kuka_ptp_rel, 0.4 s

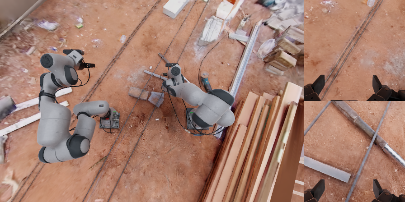R joints 126 30 -76 -147 37 165 20, 414 -171 132, 40 -3 -92, -2 -100 2, 89. L joints 8 -64 4 -164 -1 128 11, 350 539 392, 48 0 -88, 1 -100 0, 89. Camera -122 12 1138, 23 0 -97, 1 -100 0

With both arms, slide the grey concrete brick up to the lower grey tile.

R: PTP_REL {A1 9.57, A2 -0.17, A3 8.39, A4 1.99, A5 3.37, A6 5.38, A7 22.03}
R: GRIP(89.2)
